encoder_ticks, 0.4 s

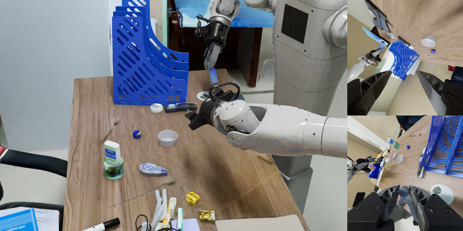R joints -70 45 -15 -131 109 -13 48, 112 -318 142, 57 55 -61, -8 -71 -70, 25. L joints 26 -37 -2 -110 99 -20 31, 312 -77 188, -10 -94 -32, 89 6 -46, 60. Camera 886 844 862, -40 -73 -55, -88 47 0
1254,2562,1878,562,3284,1900,2597,25,2347,1622,2021,802,3180,1816,2405,60

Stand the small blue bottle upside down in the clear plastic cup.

1280,2485,1886,553,3406,1986,2661,15,2381,1618,2021,810,3176,1884,2456,60
